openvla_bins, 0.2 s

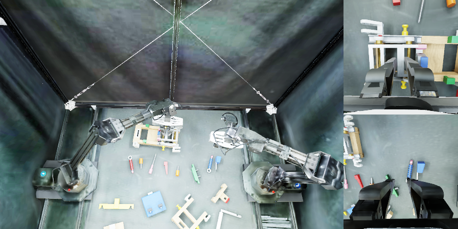R 216 149 1105, -20 32 92, 96 24 13, 20. L -28 104 1238, -6 67 74, -100 -10 1, 13. Camera 1236, 3 -44 -90

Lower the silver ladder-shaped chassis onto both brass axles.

128 128 128 128 128 128 86 128 129 130 128 128 128 0
